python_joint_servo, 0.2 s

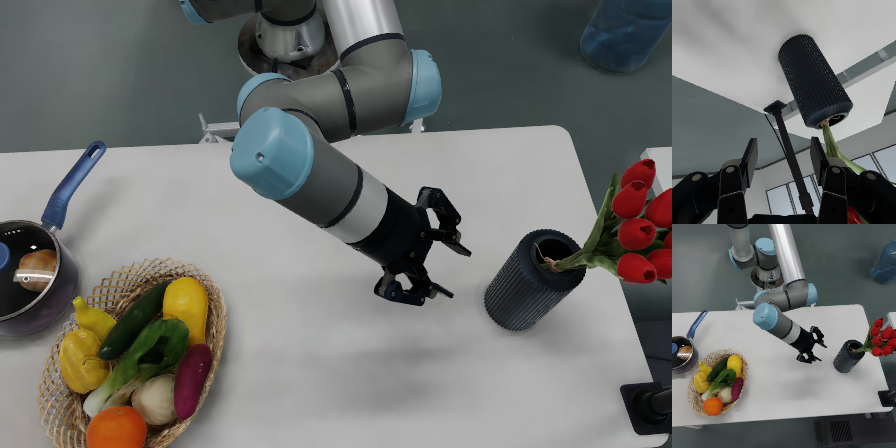R joints 132 -113 -91 -43 129 148, 500 488 246, -19 68 -71, -95 4 30, 54. Camera 796 459 858, -43 -19 -88, -41 91 1
arm.servo_j([2.301, -1.977, -1.586, -0.753, 2.250, 2.590])
arm.gripper.move(0.054)

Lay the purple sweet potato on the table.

arm.servo_j([2.196, -1.972, -1.568, -0.864, 2.108, 2.756])
